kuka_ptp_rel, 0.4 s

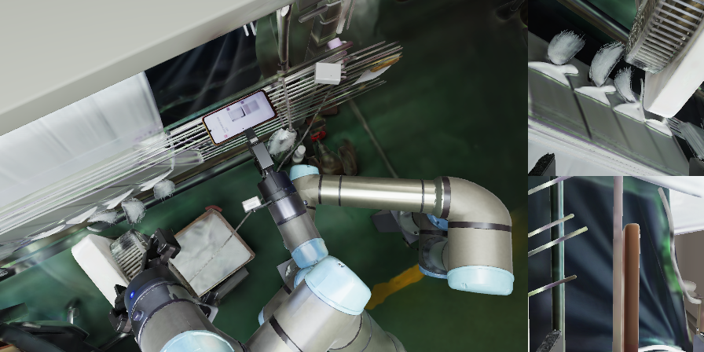R joints 147 -73 89 -196 -147 91, 432 245 937, 100 0 0, 0 1 100, 87. L joints 110 -110 60 -78 -81 -12, 269 536 1096, 50 35 -79, -58 81 -1, 88. Camera 211 318 1667, 16 -8 -98, -45 -89 0

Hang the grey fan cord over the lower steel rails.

R: PTP_REL {A1 0.89, A2 -0.32, A3 0.32, A4 0.04, A5 -0.88, A6 0.02}
R: GRIP(87.4)
